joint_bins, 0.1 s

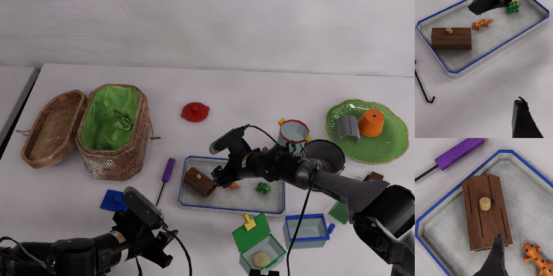R joints 42 109 -75 4 22 -4, 361 45 104, 44 44 -79, 70 -71 -1, 63. L joints -89 30 -31 43 65 -59, 137 162 207, 59 -50 -64, -64 -77 0, 35. Camera -217 56 957, 62 4 -78, 6 -100 0

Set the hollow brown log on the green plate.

129 130 130 135 123 119 160 128 128 128 128 128 128 86
